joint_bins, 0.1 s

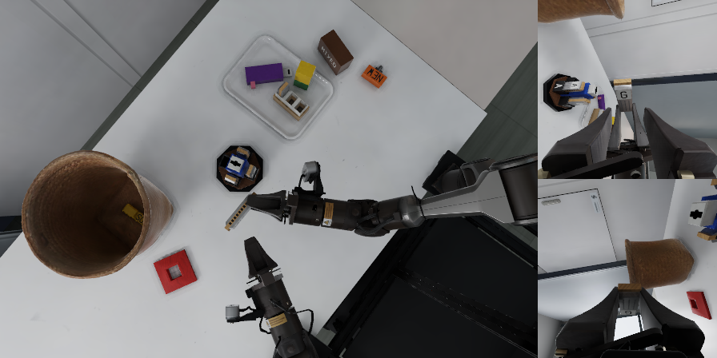R joints 59 102 -51 31 -51 80, 359 58 247, 86 52 -3, -11 13 -99, 26. L joints -33 64 -26 -8 -25 -80, 313 126 267, 88 -44 -18, 9 -22 97, 42. Camera 335 44 938, 5 -6 -100, -77 -64 0

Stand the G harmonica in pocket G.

128 128 128 128 127 128 0 128 130 128 127 125 126 108
